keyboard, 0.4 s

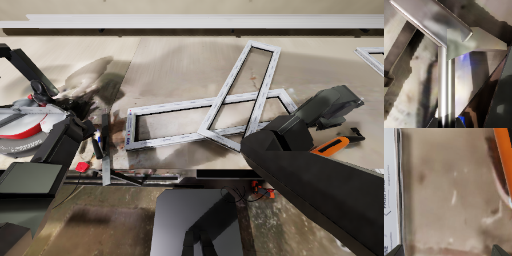R 522 464 290, 33 94 6, 16 0 -99, 59. L -514 582 298, -22 93 28, 79 0 61, 11. Base. Camera 626, 0 87 50, 100 0 0

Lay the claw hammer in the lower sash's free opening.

L> d43 r45 w16 i1 e14 x11
